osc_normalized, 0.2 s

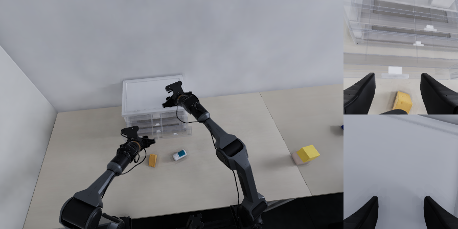R 554 -16 243, 71 29 -64, 38 -92 0, 50. L 352 162 183, 64 -12 -76, 0 -99 16, 49. Camera -109 37 1043, 57 -4 -82, -10 -99 -2

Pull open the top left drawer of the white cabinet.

[0.000, 0.000, 0.000, 0.000, 0.000, 0.000, -0.01, 0.003, 0.000, 0.002, -0.005, -0.004, 0.001, -0.01]
